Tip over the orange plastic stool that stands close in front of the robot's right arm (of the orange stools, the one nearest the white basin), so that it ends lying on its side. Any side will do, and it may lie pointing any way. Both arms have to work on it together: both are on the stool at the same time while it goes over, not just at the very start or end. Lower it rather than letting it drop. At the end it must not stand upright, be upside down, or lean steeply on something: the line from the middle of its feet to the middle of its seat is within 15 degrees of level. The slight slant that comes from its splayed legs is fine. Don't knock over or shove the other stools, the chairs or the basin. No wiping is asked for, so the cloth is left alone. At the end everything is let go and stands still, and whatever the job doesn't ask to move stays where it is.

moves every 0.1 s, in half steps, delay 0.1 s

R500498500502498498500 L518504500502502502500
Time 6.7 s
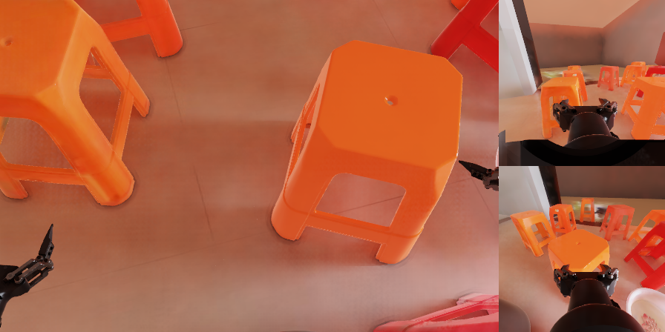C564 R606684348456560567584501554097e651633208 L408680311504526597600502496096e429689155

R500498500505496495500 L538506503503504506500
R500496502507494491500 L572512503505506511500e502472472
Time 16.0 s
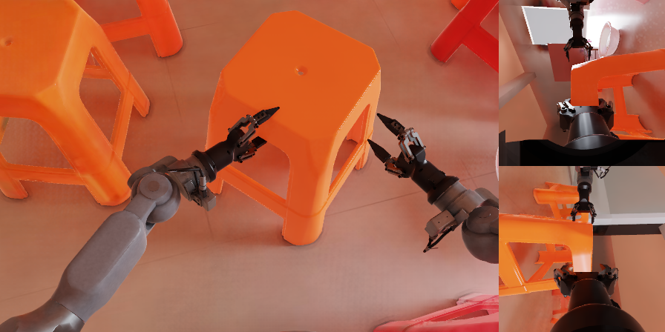C564 R565704372438505578496400504097e648632266 L516706378578504562498600496080e414690252

R498508500
hold
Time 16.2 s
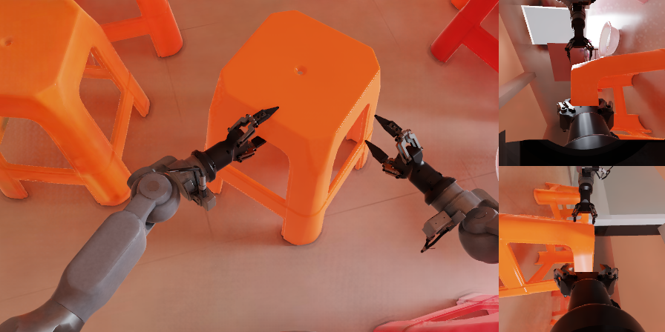C564 R564705372437505578496400503097e647632268 L516706378578504562498600496080e414690252

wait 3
R496502516
R488502533
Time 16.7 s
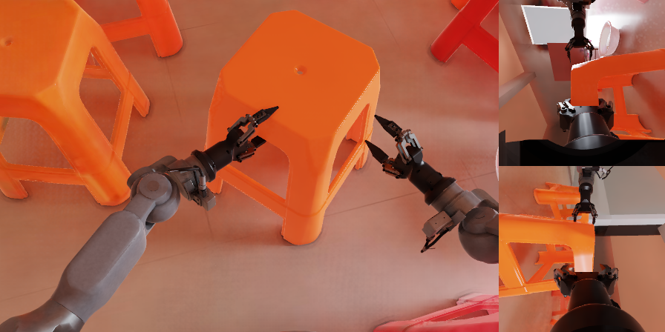C564 R564706373438505578496400504097e646632269 L516706378578504562498600496080e414690252

R474500547
R467500550
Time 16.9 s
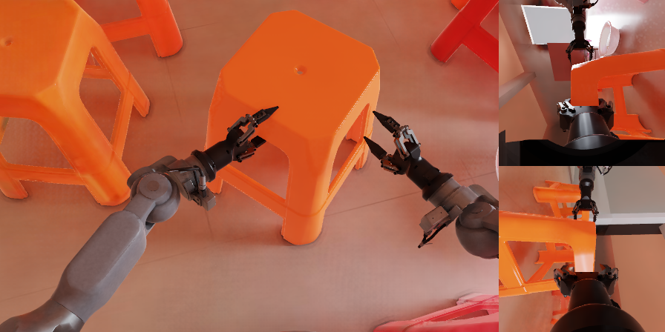C564 R562706377438505578496400504097e644633272 L516706378578504562498600496080e414690252

R475500535
R478500527
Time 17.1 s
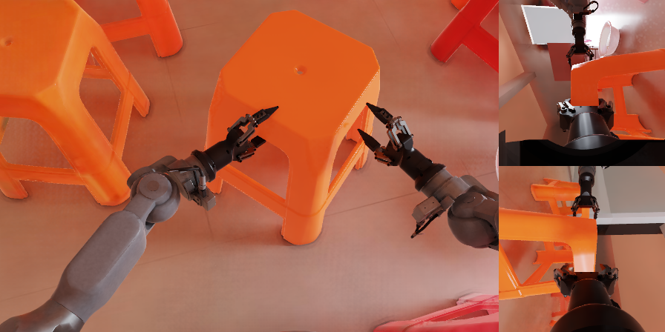C564 R560706381438505578496400503097e642633276 L516706378578504562498600496080e414690252

R481502526
R477498525e477496535
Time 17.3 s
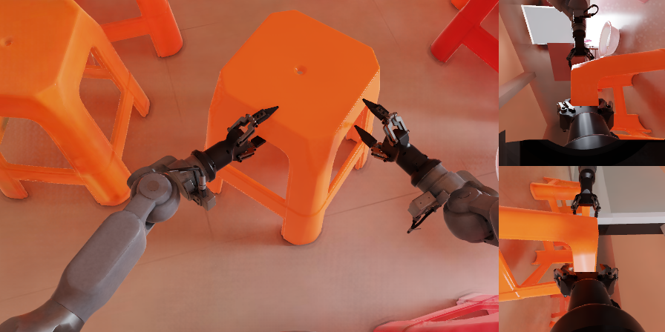C564 R558707384438505578496400504097e641633279 L516706378578504562498600496080e414690252

R481498522e480494532
R486502512
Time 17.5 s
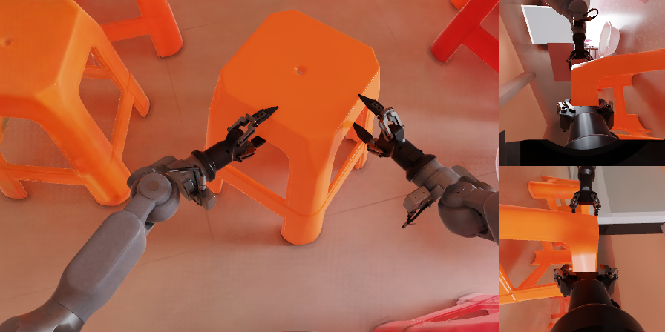C564 R556706386438505578496400503097e639633281 L516706378578504562498600496080e414690252

R491502511
R490500513
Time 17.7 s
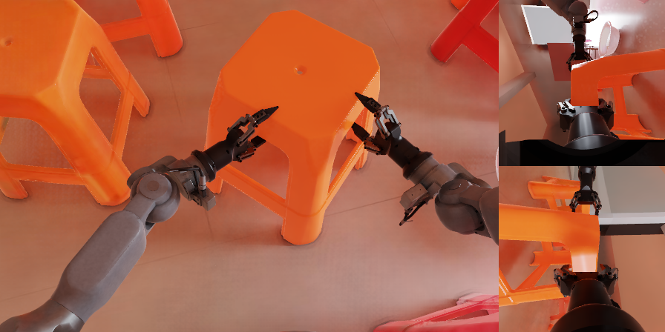C564 R555706387438505578496400503097e638633283 L516706378578504562498600496080e414690252

R488500513
R488500513
